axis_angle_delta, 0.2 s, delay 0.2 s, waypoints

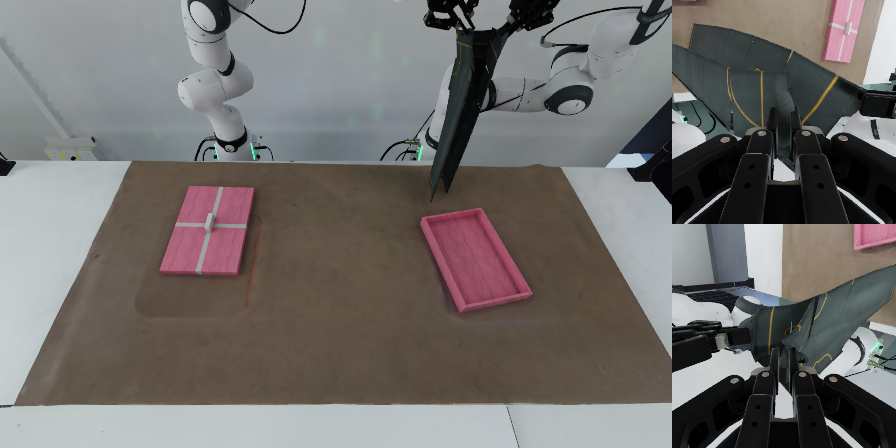R 263 266 552, -4 72 -69, 3 -69 -72, 11. L 250 363 537, 10 -60 -80, 11 -79 61, 12. Camera 1056 -56 894, -58 4 -81, 2 100 3

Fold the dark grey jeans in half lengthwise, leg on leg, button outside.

right position: -0.5 4.7 -0.5; rotation: 0.81 -0.19 0.56 2.5; gripper: 0.0
left position: -1.7 2.6 0.9; rotation: -0.39 0.18 -0.90 2.9; gripper: 0.0
